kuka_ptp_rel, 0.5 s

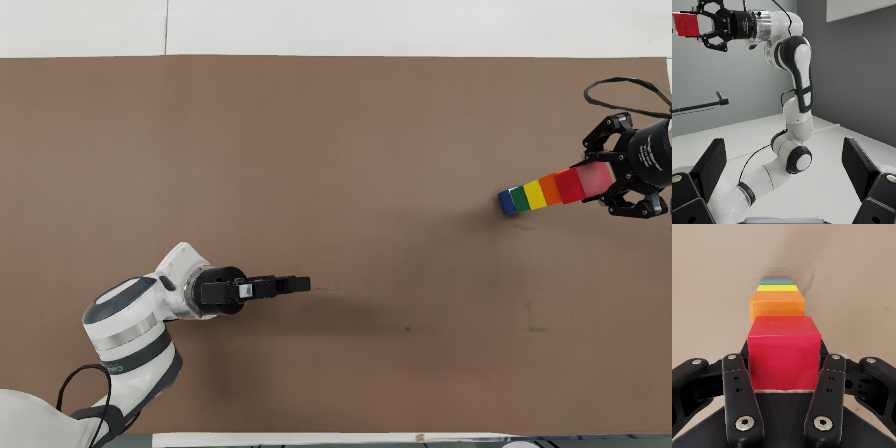R joints 1 5 0 -101 3 105 77, 587 -377 226, -3 4 -100, -97 -24 2, 49. L joints -16 15 1 -142 -116 67 65, 439 64 243, 6 -86 51, -4 51 86, 87. Camera 465 5 752, 12 -1 -99, -1 -100 1

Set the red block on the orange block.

R: PTP_REL {A1 -0.20, A2 0.09, A3 0.05, A4 0.22, A5 0.35, A6 -0.27, A7 -0.02}
R: GRIP(9.6)
L: PTP_REL {A1 0.01, A2 -0.01, A3 -0.04, A4 0.06, A5 -0.05, A6 0.07, A7 -0.06}
L: GRIP(87.6)
